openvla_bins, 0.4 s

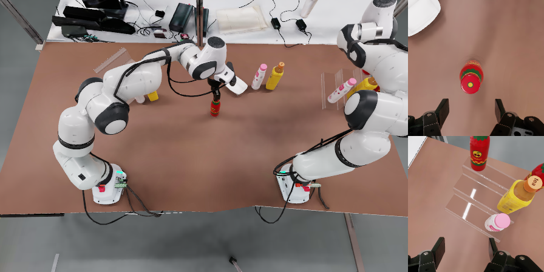R 772 -416 1075, 35 21 91, 37 87 -34, 64. L 55 -226 1121, 3 38 92, 18 91 -38, 64. Camera 1213, 1 -35 -94

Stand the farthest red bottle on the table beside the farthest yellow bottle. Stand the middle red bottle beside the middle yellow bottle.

217 105 128 128 131 126 191 135 130 128 128 128 128 190
